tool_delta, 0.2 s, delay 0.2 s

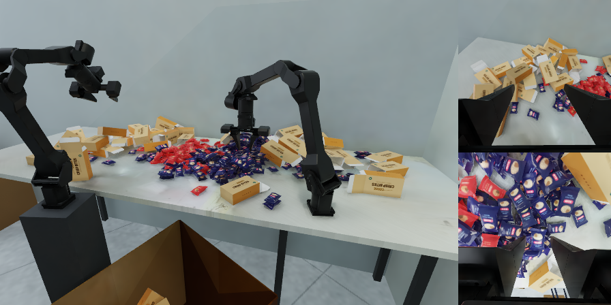R 64 307 872, 1 100 -3, 95 -1 -30, 41. L -511 133 975, 5 67 74, 100 -2 -5, 86. Camera 405, 0 35 94, 100 0 0

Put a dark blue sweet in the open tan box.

R498501531500500501502 L500500500500500500501
